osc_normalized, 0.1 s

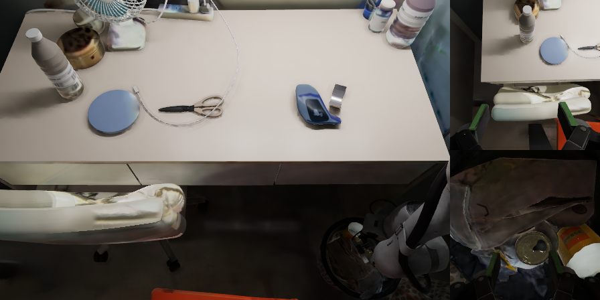R 290 -486 295, -14 3 -99, 91 39 -12, 67. L 353 452 1144, 50 2 -86, 1 -100 -1, 90. Camera 92 2 1445, 46 2 -89, 1 -100 -1

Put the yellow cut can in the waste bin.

[0.003, 0.005, 0.124, -0.011, 0.002, -0.065, -0.14, 0.000, 0.000, 0.000, 0.000, 0.000, 0.000, -0.98]
